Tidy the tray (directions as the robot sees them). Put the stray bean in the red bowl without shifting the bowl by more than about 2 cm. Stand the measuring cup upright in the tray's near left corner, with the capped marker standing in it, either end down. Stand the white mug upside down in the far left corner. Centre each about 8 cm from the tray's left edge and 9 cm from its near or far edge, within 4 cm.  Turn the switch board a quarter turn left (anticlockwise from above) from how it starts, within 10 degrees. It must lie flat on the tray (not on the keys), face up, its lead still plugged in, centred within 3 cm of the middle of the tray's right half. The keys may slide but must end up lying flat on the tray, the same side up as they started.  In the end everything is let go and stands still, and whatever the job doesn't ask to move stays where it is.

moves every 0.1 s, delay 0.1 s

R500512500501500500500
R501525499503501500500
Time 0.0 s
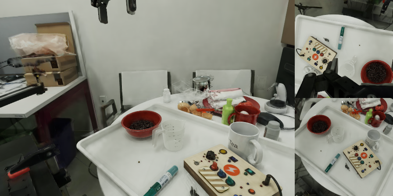C523 R484503366499596471418516555088e413403295

R501548499505501500500
R502566498507502500500
R502579496508503500460
R501585496509504500460
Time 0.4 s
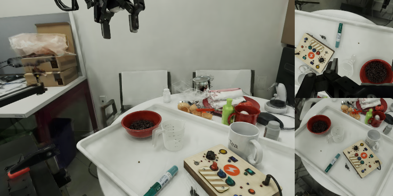C523 R485522366500597477417513555079e417403298

R501587496509504500460
R501587496509504500460
R501587496508504500470
R502587497508504499480
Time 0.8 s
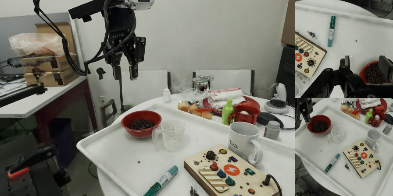C523 R485545365499599485418508557043e426406304

R503587497507504499490
R504588497506503499500
R505589497506503499500
R506590497506503499500
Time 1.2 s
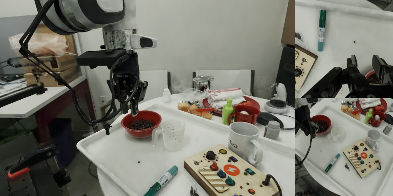C523 R485570364500600492419504559033e440413316

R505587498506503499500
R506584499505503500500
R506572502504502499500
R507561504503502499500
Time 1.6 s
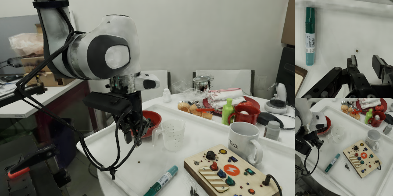C523 R485596362499600499421500561033e456428328

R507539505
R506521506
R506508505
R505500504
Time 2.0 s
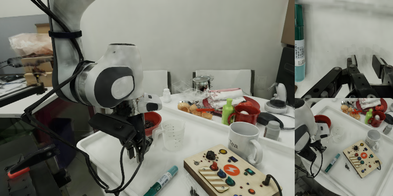C523 R486604363499600500421499562033e461436333

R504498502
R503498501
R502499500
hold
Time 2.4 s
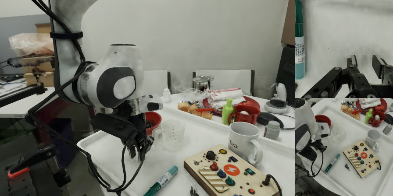C523 R487604364500600500422500562033e461437334

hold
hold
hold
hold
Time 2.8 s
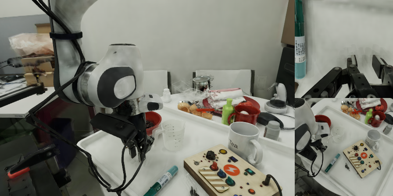C523 R487603364500600500422500562033e460437335

R493499511
R486499522
R476499538
R468500549
R467501549
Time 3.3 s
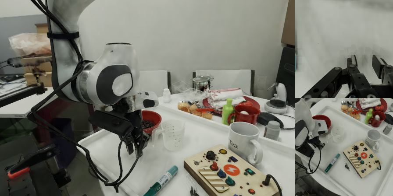C523 R482603372501600501421500561033e457437338

R470502544
R481504526
R491505511497501502500
R498506500497501502500
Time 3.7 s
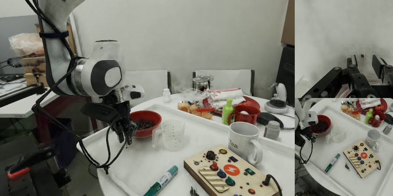C523 R474602384502600502421500561033e451437343

R500506496497502502500
R500505496498502502500
R500505496498502502500
R500504497
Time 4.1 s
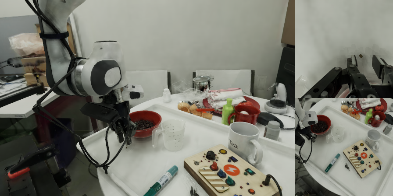C523 R475603383502600501421500562033e451437344

R499503499
hold
hold
hold
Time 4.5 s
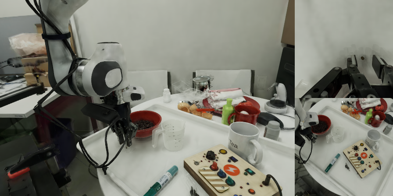C523 R474604383500600500422500563033e451438344

hold
hold
hold
hold
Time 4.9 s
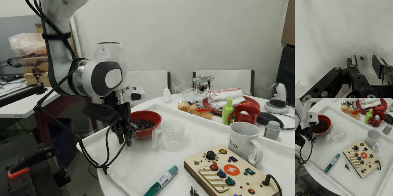C523 R474604383500600500422500562033e452438344

hold
R501505501500500500490
R502512502500500500490
R502514502500500500493
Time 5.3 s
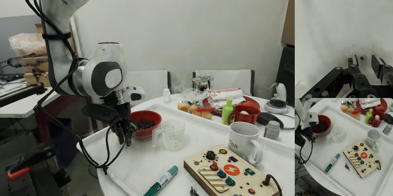C523 R474604383500600500422500562022e452439344

R502514502
R502512502
R503509503
R503506503
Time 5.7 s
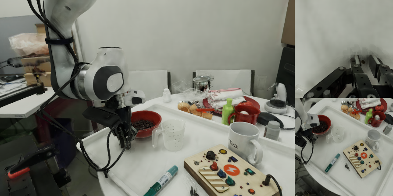C523 R474607383499600499422500562022e453441345

R503504503
R500500500500500500500
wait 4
R500499500
R500499500500500500478
R500499500500500500478
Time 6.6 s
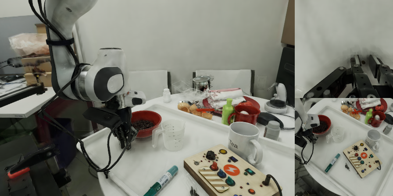C523 R474608383499600499421500562019e453441346

R500499499500500500481
R500499499500500500491
R500486499500500500495
R500473499500500500495
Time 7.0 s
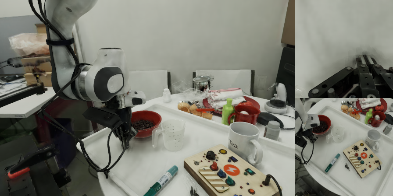C523 R474607383499600499422500562005e453440345

R500450500500500500495
R500430500
R508426515
R516428529
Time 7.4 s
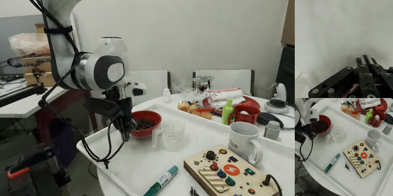C523 R476595386499600499422499562005e451433340

R525453545
R532477557501500499495
R530510553
R525536545
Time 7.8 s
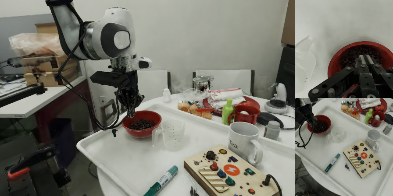C523 R484581400500600500422500562005e449428336

R517551531
R511557523
R508542516
R507526513
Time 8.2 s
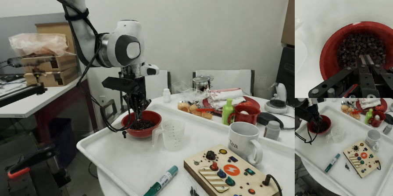C523 R487594405498600499422499563005e453437342

R507512511501499497495
R506504509501499497495
R505502507501499497495
R503502504501499497495
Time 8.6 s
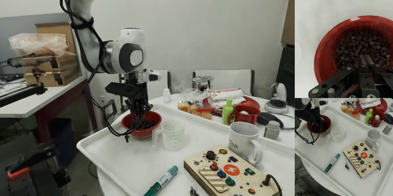C523 R488596408498600499422499562005e455441344

R502503502
R501504500
R500503499
hold
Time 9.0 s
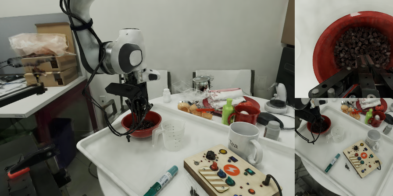C523 R488597408500600500421500561005e454442345

hold
hold
hold
hold
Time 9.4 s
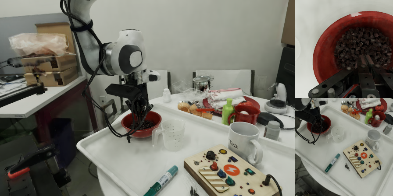C523 R489597408500600500421500561005e454442346

hold
hold
hold
hold
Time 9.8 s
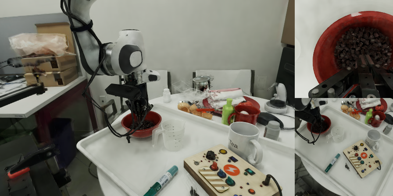C523 R489597408500600500421500562005e454442346

hold
R500498499500500500515
R500498499500500500515
R500498499500500500514
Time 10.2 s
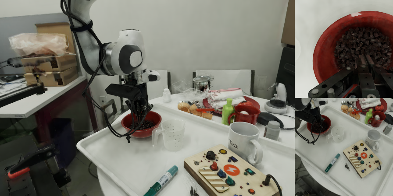C523 R489597408500600500421500562015e454442346

R500498499
R500486499500501500500
R500474499501502500500
R503459487502508498500
